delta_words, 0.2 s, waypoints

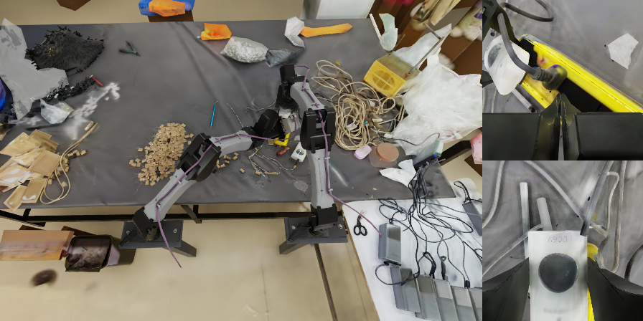R 212 861 726, 14 88 45, 97 -2 -26, 55. L 188 858 611, 74 42 52, 33 45 -83, 0. Camera 897, -1 89 46, 100 1 0

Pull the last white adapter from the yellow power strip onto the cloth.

R left 19 up 32 away 4 tipaway 3 ccw 3 close 41 L left 6 down 28 near 9 tipnear 3 tipleft 3
